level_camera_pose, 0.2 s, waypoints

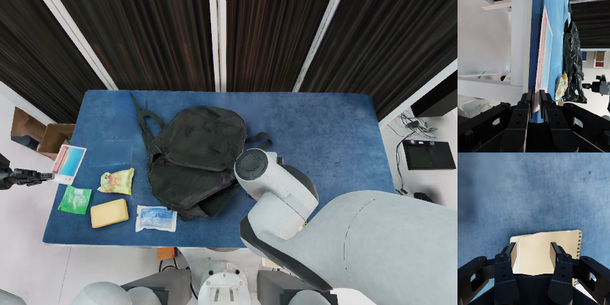R 146 769 149, 30 95 -2, 95 -30 -7, 44. L -619 832 234, 93 34 14, 33 -94 5, 10. Camera 840, 1 93 37, 100 -1 0
R537692287530595498595470493044 L345708308593534514533406505010

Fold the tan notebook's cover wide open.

R532693288541591496591458494035 L345705308593533514533406505000
